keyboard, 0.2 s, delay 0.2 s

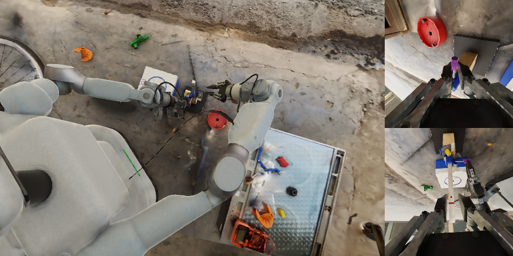R 66 938 274, -67 70 25, -34 1 -94, 23. L -25 1092 240, 54 84 7, -81 50 30, 11. Camera 1253, 0 99 11, 100 0 0

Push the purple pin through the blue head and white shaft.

L> f1 w1 x11
